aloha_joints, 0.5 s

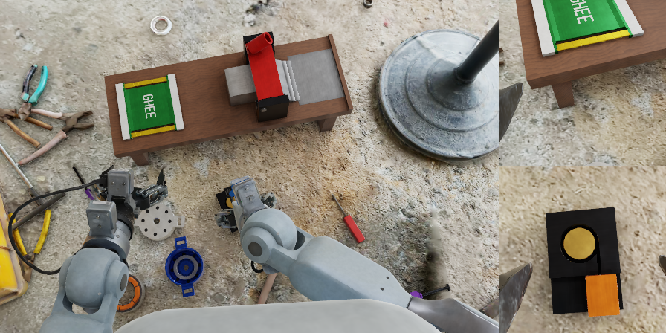R joints -56 71 -27 92 58 -40 47, 360 14 78, 41 15 -90, 33 -94 -1, 92. L joints 93 -71 -26 -114 -17 28 -5, 414 221 221, 80 -9 -60, -12 -99 0, 101. Camera 104 7 1197, 29 -2 -96, -5 -100 0
[1.619, -1.237, -0.455, -1.995, -0.299, 0.482, -0.095, 1.00, -0.972, 1.240, -0.466, 1.611, 1.014, -0.697, 0.827, 0.91]

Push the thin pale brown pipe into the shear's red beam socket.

[1.619, -1.237, -0.455, -1.995, -0.299, 0.482, -0.095, 1.00, -0.863, 1.233, -0.600, 1.561, 1.147, -0.644, 0.887, 0.91]
